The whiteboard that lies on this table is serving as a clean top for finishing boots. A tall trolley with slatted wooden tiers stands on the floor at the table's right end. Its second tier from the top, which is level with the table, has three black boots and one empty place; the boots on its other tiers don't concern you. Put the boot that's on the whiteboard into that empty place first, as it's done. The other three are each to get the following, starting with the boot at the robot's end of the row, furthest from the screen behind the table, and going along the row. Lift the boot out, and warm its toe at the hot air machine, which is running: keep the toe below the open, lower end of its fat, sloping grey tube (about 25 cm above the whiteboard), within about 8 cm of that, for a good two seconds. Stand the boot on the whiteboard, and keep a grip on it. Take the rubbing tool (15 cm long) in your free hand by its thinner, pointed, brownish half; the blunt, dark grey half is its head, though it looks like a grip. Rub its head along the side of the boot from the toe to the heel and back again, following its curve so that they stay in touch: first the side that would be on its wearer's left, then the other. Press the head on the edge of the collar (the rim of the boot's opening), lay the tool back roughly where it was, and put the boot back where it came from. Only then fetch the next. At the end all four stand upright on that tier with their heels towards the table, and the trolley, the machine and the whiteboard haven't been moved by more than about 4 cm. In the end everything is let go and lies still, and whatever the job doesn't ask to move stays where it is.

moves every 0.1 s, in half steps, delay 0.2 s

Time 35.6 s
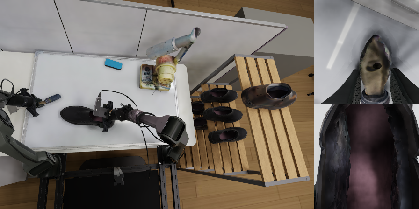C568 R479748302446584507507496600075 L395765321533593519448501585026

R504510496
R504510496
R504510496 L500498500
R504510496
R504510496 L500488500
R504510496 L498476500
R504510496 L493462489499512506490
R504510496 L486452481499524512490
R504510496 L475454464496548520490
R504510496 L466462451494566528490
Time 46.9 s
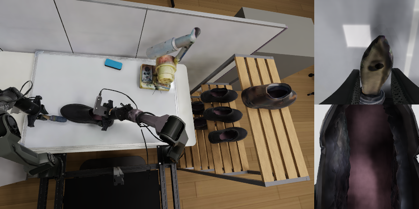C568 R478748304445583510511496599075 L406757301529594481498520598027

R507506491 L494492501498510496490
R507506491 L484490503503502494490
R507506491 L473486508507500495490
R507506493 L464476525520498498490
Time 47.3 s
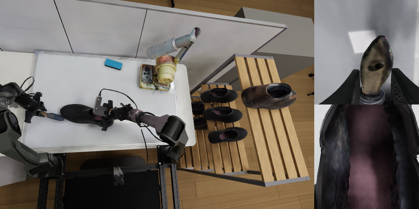C568 R478748304445583509510496599075 L403757306525595480509518598027

R507506491 L462466541530500501490
R507506491 L477470554538500499490
R505506490 L490474563541500496490
R507506493 L521496560535500487490
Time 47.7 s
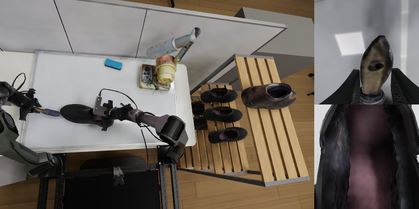C568 R478748304445583509510496599075 L396755311525596492505507600027

R507506491 L541514556530498479490
R507506491 L555522539522498478490
R507506493 L562524522514500479490
R507506493 L552514507507502485490
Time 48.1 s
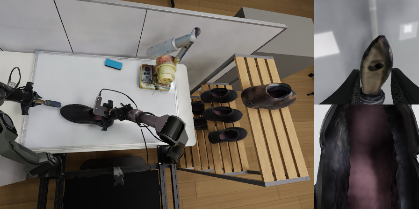C568 R478748304445583509510496599075 L397754322529595511502488599027

R507506491 L544506498503506490490
R507506491 L533502493499508494490
R507506493 L525500490498508496490
R507506493 L519498488498506496490
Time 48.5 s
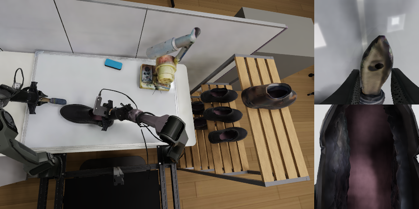C568 R478748304445583509510495599075 L402758326534592520497480598027

R507506493 L517498487498506496490
R507506493 L519498488497506494490
R507506493 L519498490499506494490
R507506493 L517498489499506494490
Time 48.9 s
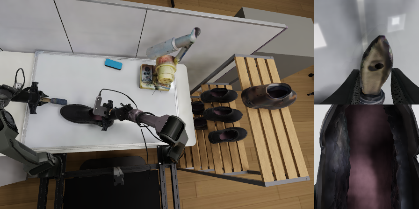C568 R478748304445583509510495599075 L403758326534592519497480598027

R507506493 L515498491498506496490
R507506493 L510496495
R507506493 L504496496
R507506493
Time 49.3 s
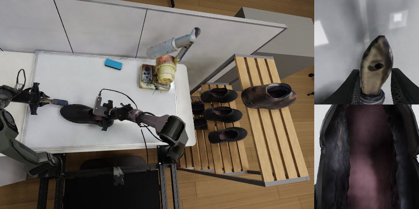C568 R478748304445583509510495599075 L405758325537591518499481598027

R507506493
R507506493
R507506493
R507506493
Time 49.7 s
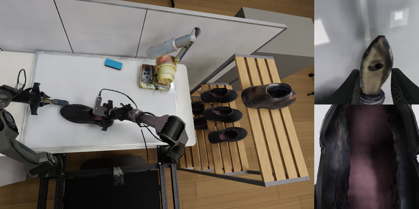C568 R478748304445583509510495599075 L405758324537591518499481598027

R507506493 L497500490500496502490
R507506493 L498502480499492506490
R507506493 L505500490499500506490
R507506495 L512502505500508504490
R507506495 L526502520500522502490
R507506495 L540500530500530500490
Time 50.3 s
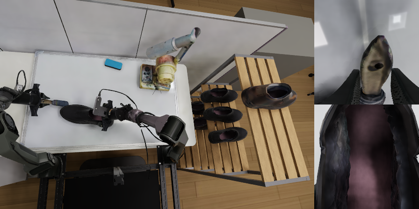C568 R478748304445583509509495599075 L405757323535592519498481598026

R507506495 L549500532498536500490
R507506495 L554498531498538500490
R507506495 L558500527498538500490
R507506495 L560500523498538500490
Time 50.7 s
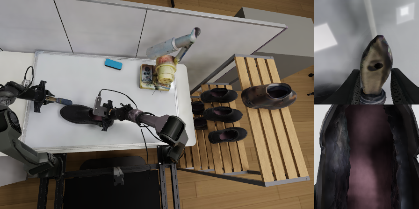C568 R478748304445583509509495599075 L411756328537592514513480597026

R507506495 L563500518496536500490
R507506495 L563500514496536502490
R507506495 L564502508498532502490
R507506495 L564502504498528500490
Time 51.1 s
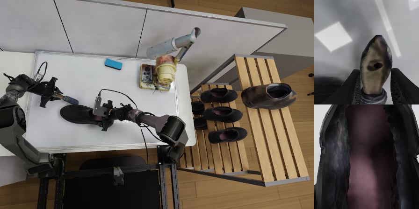C568 R478748304445583509509495600075 L420756332539592508529480593026

R507506495 L564502498496526500490
R507506495 L565502496496524500490
R507506495 L563504491496520500490
R504506496 L561504487496516500490
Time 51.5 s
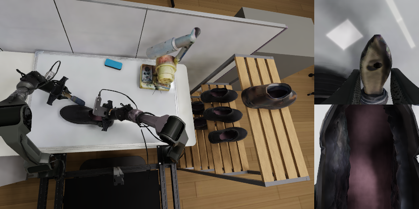C568 R478748304445583509508495600075 L431755334539592501545480587026

R506506497 L561504487496514500490
R506506497 L562504485496512500490
R506506499 L562504483496510500490
R504506498 L562502483496508500490
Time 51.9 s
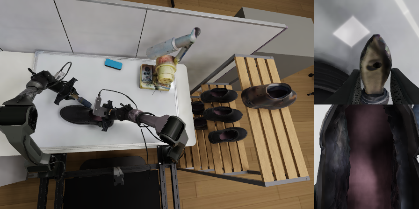C568 R478748303445583508508495600075 L441754334539592498553480583026

R504506498 L562502483496508500490
R504504500 L562500483498506500490
R504504500 L564500486498508500490
R504504500 L563500487498508500490
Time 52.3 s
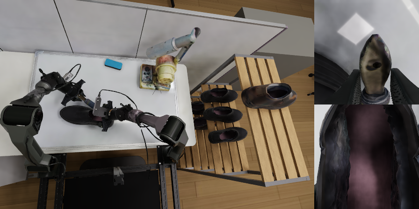C568 R478748303445583508508496600075 L450754332539592495557480580026

R504504500 L565500490498512500490
R504504502 L567500492500514500490
R504504502 L567500492500516500490
R504504502 L565502492500516500490
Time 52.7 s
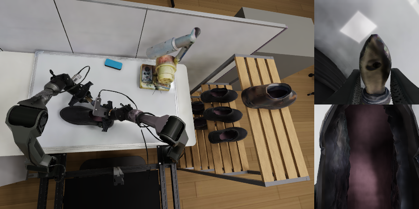C568 R478748303446584507507496600075 L460753330538592493561480576026

R504504502 L561504491500514500490
R504504502 L557504489500514500490
R502504504 L545504488498512500490
R502504504 L537506487498510502490
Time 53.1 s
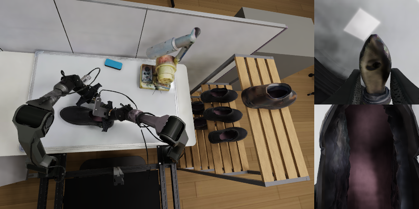C568 R478748303446584507508496600075 L470753330538592492568478570025

R502504504 L525506490498506502490
R502504504 L515506493
R502504504 L506506497
R502504504 L502506498
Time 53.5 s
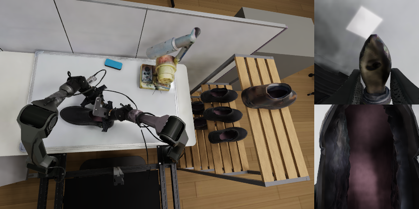C568 R478748302446584507508497600075 L476753328538592490571478567025

R502504504 L502506498
R502504504 L502506498
R502504504 L502506498
R502504504
R502504504
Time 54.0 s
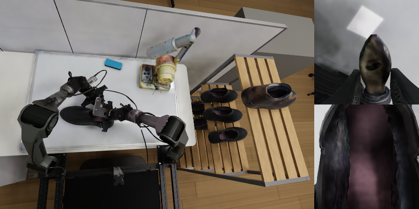C568 R478748302446584507508497600075 L476753328538592490571479567025

R502504504
R502504504
R502504504 L489500509500512502490
R502504504 L480498516500522504490
R502504504 L464498517500516502490
R502504504 L449498510500504502490
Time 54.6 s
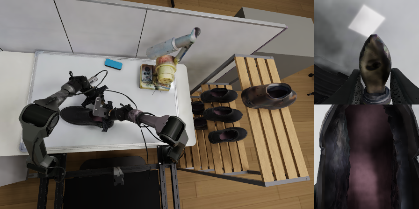C568 R478748302446584507508497600075 L476754328537592489571479567025

R502504504 L435502504500492502490
R502504504 L430502500498488502490
R502502504 L428500498498488500490
R502502504 L428498500500488500490
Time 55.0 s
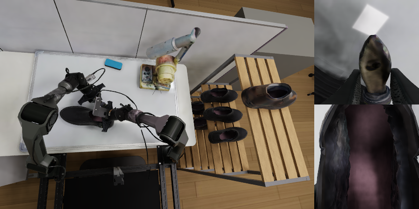C568 R478748302446584507508497600075 L471754331536592487573481565025

R502504504 L428498500500488500490
R504504504 L430498500500490500490
R502502504 L432498500502492500490
R502504504 L434498502502494500490
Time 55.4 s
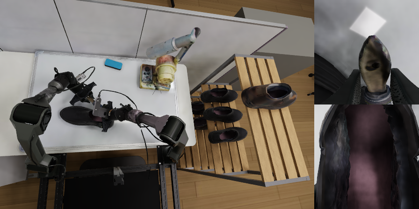C568 R478748302446584507508497600075 L461754331537592488569482570026

R504502504 L436498502502494500490
R504502504 L436498502502494500490
R504504504 L434498500502494500490
R504504504 L434498500502492500490
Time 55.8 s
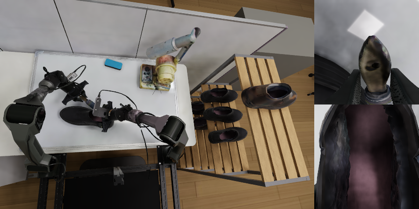C568 R478748302446584507508497600075 L451754331537592490565482574026

R503502506 L434498500502492500490
R503502506 L434500498500490500490
R503504506 L432500496500488500490
R503502506 L430500494502484500490
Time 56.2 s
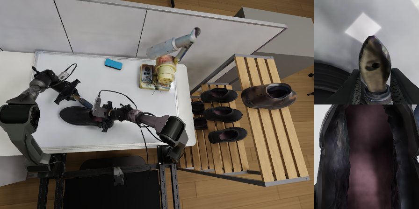C568 R478748302446584507507496600075 L440755332537592492561482577026

R503502506 L431502490502482500490
R503504506 L431502486502480500490
R503504506 L429504484502476500490
R503504506 L428504480504472500490
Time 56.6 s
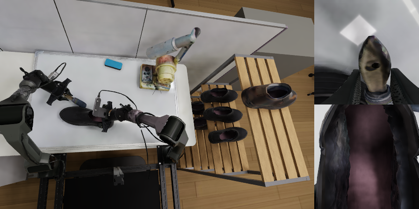C568 R478748302446584507507496600075 L431755331538592495554482583026

R503502506 L428506474504470502490
R503502508 L428504472504468502490
R503504508 L433506468504466502490
R503502508 L435506464504464502490
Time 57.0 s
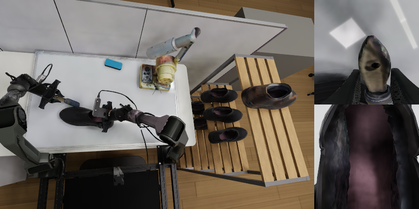C568 R478748302446584507506496600075 L420756328539592501540483590026

R503502508500506502490 L441506461504464502490
R503502508500506502490 L443504459502464502490
R503504508500506502490 L453504464502468502490
R503502510500506502490 L463502469504474502490
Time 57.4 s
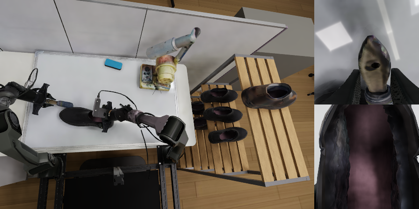C568 R478748302446584506505496600075 L411756321538592508522483596026

R501502510500506502490 L473502484504484500490
R501500512500508502490 L478500496504492500490
R503502510500508502490 L477498512504498498490
R503502510500508500490 L474494524502500496490
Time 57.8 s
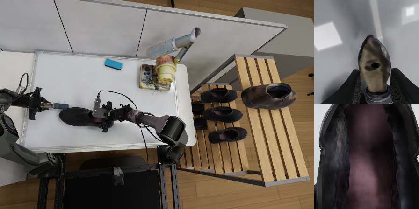C568 R478748302446584506505496600075 L406757317537592512510483598026

R503502510500508502490 L476480540504496496490
R503502510500508502490 L484468549504490498490
R503502510500508502490 L502450548508484501490
R501500512500508502490 L518438548510478503490
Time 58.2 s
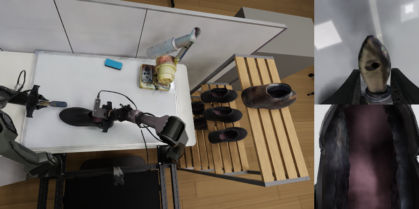C568 R478748302446584506505496600075 L404756321538591513511481598026

R501500512500508502490 L545420540515492507490
R503502510500508502490 L559406537521502512490
R503502510498508502490 L572400528526524520490
R503502510500508502490 L581398517528540525490
